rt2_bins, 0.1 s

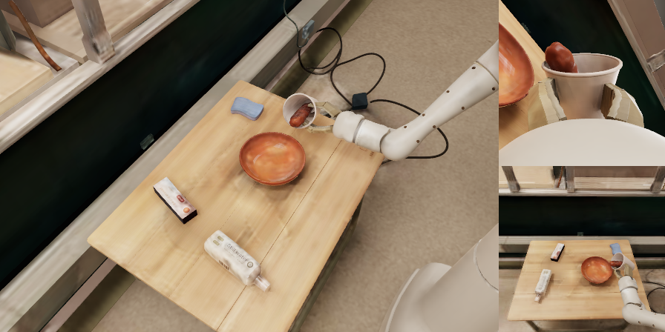R 599 -248 157, 100 -1 -5, 3 -58 82, 87. Camera 278 620 1045, 32 -53 -78, -85 -52 0

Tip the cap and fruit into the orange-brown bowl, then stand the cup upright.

0 127 133 127 116 129 129 173
